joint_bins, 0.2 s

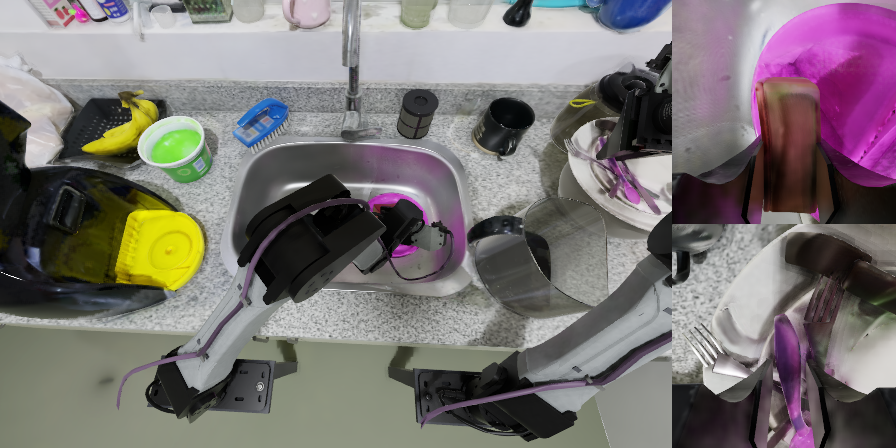R joints -35 128 124 -63 -15 -28, 424 -493 296, 47 0 -89, -6 -100 -3, 27. L joints -48 142 68 39 -10 56, 398 -125 61, 66 -48 -58, -69 -7 -72, 34. Camera 55 3 715, 43 4 -90, 5 -100 -2

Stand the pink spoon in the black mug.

128 128 129 128 127 128 78 128 128 128 128 128 128 81
